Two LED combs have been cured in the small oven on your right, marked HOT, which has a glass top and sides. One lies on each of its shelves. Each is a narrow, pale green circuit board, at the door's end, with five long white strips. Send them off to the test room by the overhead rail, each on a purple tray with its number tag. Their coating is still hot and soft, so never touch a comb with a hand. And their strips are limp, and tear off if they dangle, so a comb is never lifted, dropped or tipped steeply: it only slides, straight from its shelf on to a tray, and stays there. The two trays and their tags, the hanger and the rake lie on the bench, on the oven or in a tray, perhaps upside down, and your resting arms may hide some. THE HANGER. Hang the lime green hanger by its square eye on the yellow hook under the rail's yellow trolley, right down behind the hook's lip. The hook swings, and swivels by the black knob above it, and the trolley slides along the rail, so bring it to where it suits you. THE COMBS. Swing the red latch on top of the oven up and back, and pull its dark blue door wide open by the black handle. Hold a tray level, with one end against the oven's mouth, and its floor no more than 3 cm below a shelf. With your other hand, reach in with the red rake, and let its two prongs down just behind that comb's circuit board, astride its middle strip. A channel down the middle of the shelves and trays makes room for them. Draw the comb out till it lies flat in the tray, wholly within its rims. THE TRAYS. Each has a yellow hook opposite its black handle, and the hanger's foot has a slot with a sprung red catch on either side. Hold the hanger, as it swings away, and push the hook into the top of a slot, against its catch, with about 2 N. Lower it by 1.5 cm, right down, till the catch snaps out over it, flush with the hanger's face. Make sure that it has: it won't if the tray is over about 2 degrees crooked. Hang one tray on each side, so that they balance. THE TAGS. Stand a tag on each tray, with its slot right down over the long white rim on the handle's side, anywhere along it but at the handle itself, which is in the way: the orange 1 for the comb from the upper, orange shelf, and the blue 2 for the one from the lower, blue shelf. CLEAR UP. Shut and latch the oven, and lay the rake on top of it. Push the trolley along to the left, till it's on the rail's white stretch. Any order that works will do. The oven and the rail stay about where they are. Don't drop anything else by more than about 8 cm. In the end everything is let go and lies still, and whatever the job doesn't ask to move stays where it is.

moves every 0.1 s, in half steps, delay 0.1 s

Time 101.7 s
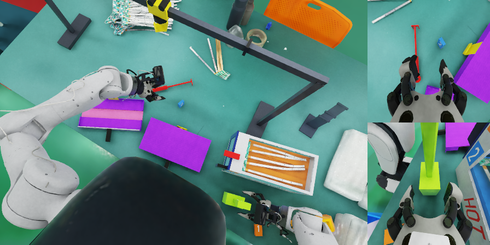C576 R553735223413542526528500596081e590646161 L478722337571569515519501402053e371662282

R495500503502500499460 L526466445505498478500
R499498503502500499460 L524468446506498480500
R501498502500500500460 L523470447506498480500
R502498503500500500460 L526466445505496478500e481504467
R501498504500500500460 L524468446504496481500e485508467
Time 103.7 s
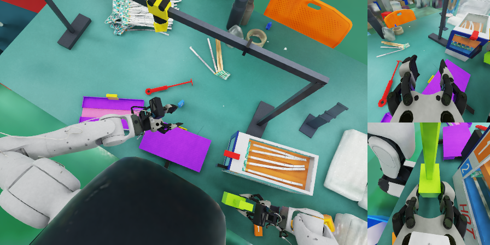C576 R549723226413539531533500594048e589641154 L496699305593524526527500404053e363666264

R466452517500518514490
R463454517502520513490
R459452525500524514490
R464458519502518513490
R464464526500518512490
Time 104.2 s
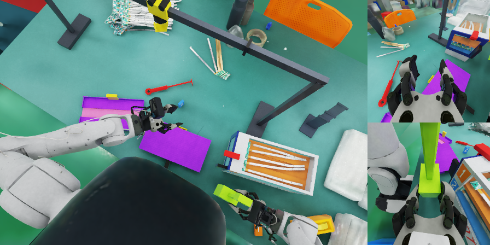C576 R540711232416527547550505587048e586639146 L496699305593524527527500404053e363666264

R460466538499524510490
R457466533499520510490
R459472536498520508490
R460476548497522507490
R455474551497520507490
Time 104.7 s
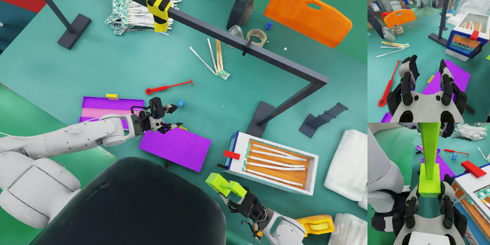C576 R531704243426523564567510574048e585638144 L496699305593524527527500404053e363666264

R453480552496520505490
R455484556495520503490
R453486557495518503490
R456488560494516502490
R456492560494514499490
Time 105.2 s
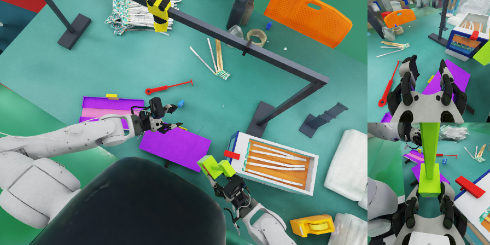C576 R523701258440526576580514558048e588641151 L496699305593524527527500404053e363666264

R457490562496514498490
R455494563497514499490
R455498563496514498490e509540576
R455500563495512496490e503546577
R456502564498512497490
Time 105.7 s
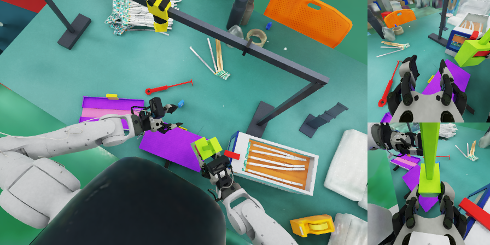C576 R515702275455532583589514543048e591648169 L496699305593524527527500404053e363666264

R460510567498510494490
R464516566498510494490
R469518566499508491490
R471526565498506489490
R474526560498506489490
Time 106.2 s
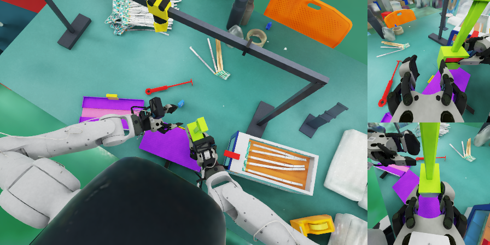C576 R509708291467538586594508533048e588656188 L496699305593524527527500404053e363666264

R481514541501504494490
R484510534501502494490
R490512533500502493490
R490510533501502494490e481518526
R493506529502502496490e484518520
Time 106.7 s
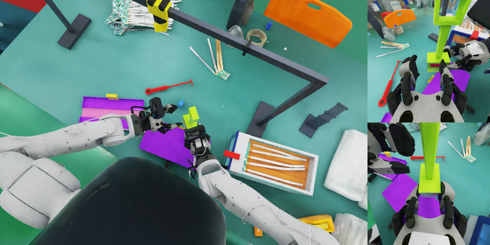C576 R506712299471541587595504530048e584661199 L496699305593524527527500404053e363666264

R494506523501502497490
R495506518499502496490
R497502517
R495500515
R497500514502500496490
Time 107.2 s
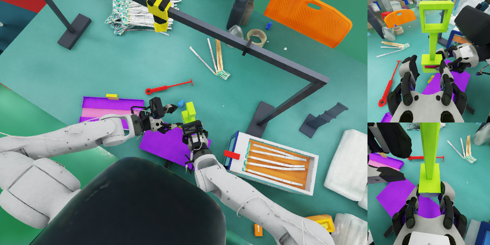C576 R505715303474542587596502528048e581663203 L496699305593524527527500404053e363666264

R497502514
R497502514
R498498508
R498496504
R499496503
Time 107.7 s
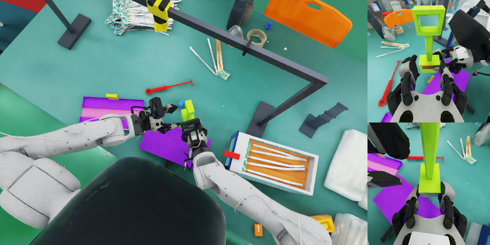C576 R505716305474543587596500528048e580663205 L496699305593524527527500404053e363667264

R499496503
R499496503
R499496503
R499496503
R499496503
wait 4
L518504505
L533508510501500502500
L530504509
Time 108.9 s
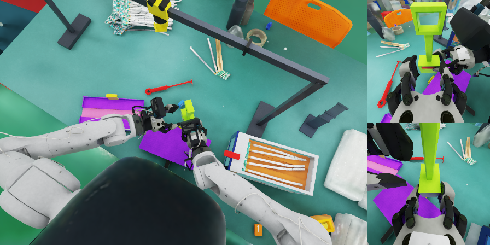C576 R504715305474542587596500528048e580663205 L499700306593525527528500404053e365669264

L523502506
L522506505
L520506506
L515502505
L511502502
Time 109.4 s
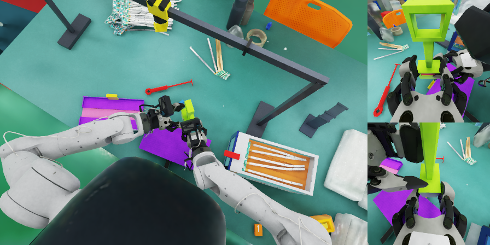C576 R504715305474542587596500528048e580663205 L504701308593525527528500404053e370674265

L513504501
L514504503
L512502504
L511502502
L506502501501502502460
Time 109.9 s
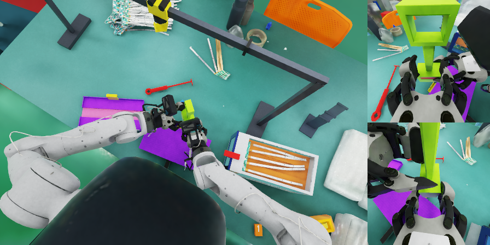C576 R504715305474542587596500528048e580663205 L507701309593525527528500404053e373676266

L503502501500502500460
L500502500502500499460
L500502500500500500479
L500502500500500500481
L500502500500500500481
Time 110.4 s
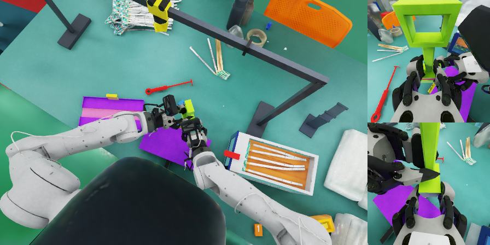C576 R504715305474542587596500528048e580663205 L507701309593525527527500404020e373677266

L500500500501500502481
hold
hold
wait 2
R500500500500502500530
R500500500500502500530
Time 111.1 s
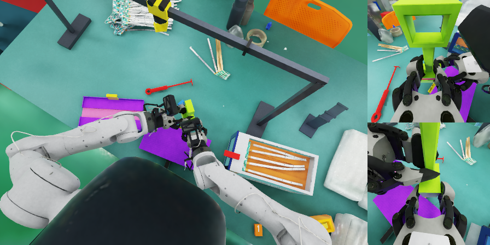C576 R505715305475542587596500528051e580663205 L507701309593525527527501404020e373677266

R499502498498500501526
R501510494497500499507 L501492502
R502510496 L501492502
R503508498 L501494502
R502504499
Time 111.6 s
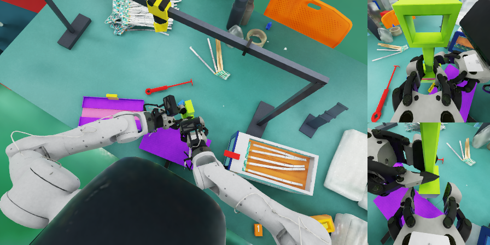C576 R504714306475541588596500528076e580663205 L507702309593526527527501404020e373676266

hold
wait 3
L478494517504502499490
L455490537508504502490
L442492550510504505490
R509488473497498499500 L441492548510504505490
